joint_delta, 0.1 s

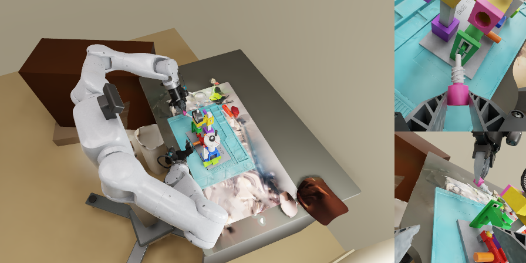R joints -13 -37 -48 -123 23 -10 -29, 273 32 101, 39 86 -31, 85 -21 48, 81. L joints 46 -17 -32 -106 -48 50 -43, 370 203 107, 12 -48 -87, -80 -56 20, 21. Camera 68 -577 1118, 26 51 -82, 89 -45 0

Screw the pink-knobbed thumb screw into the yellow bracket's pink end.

R500500500500500500500501 L428456543579618438330484
